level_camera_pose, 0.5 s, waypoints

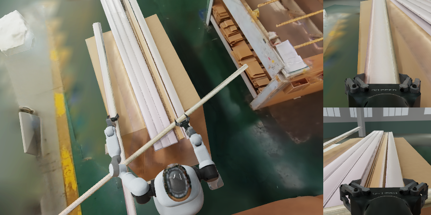R 67 1608 577, -43 31 85, 89 0 45, 102. L -600 1710 645, -20 58 79, 97 0 24, 84. Camera 1750, -6 92 38, 100 6 0
R517902394457531585589500545102 L350927411480558579597500524084

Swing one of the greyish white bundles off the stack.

L350932411474562574595501532043
